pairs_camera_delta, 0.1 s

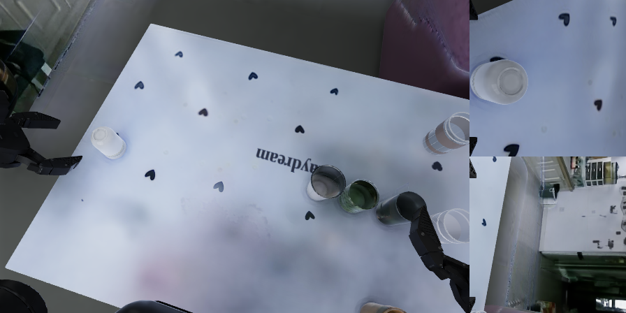R 364 73 501, -3 -82 57, 100 -2 2, 108. L -382 -36 704, 47 -7 88, 60 75 -26, 108. Camera 776, 0 -33 -95

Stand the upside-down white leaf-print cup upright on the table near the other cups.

L: position x=-1 y=+1 z=+2 rotation rx=-0.2 ry=-0.1 rz=-0.2
